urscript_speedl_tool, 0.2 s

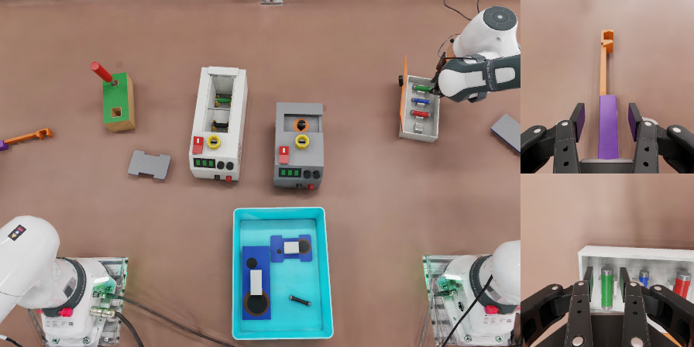R 525 1002 624, 3 99 13, -18 14 -97, 31. L -842 1004 443, 72 66 21, 28 0 -96, 50. Camera 1054, -1 95 32, 100 1 0

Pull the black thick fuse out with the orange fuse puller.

speedl(in_tool([0.000, 0.000, 0.000, 0.00, 0.00, 0.00]), a=5) # right
rq_move(163) # right
speedl(in_tool([-0.035, 0.001, 0.030, 0.00, 0.00, 0.00]), a=5) # left
rq_move(111) # left
